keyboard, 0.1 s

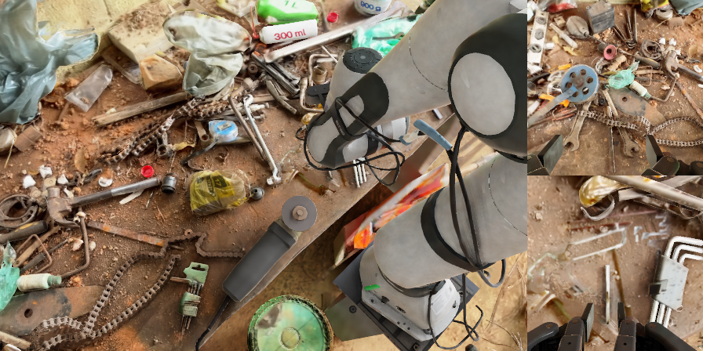R 167 905 463, 0 100 0, 98 0 20, 30. L -462 573 -54, -31 89 34, 70 -2 71, 89. Camera 970, 0 91 41, 100 0 0

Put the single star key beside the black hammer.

R> f4 x1
